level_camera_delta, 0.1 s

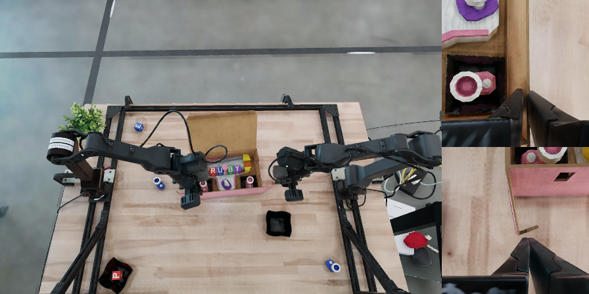R 206 972 320, -42 91 -4, -10 0 100, 0. L -77 963 279, 42 89 -20, 9 -26 -96, 5. Camera 1041, 0 90 43, 100 0 0

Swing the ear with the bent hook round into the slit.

R503501482500500500500 L500500500500500500495
